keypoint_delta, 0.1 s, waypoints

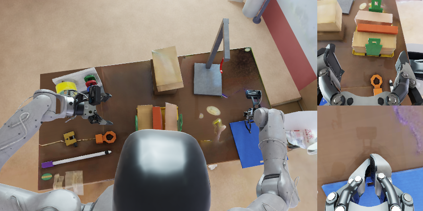R 483 1213 418, 1 91 41, 100 0 -2, 0. L -177 932 331, 88 46 10, 11 0 -99, 99. Camera 1224, 1 93 35, 100 -1 0

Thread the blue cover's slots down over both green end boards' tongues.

R502500491500500498500500498 L501499500500501496499500505
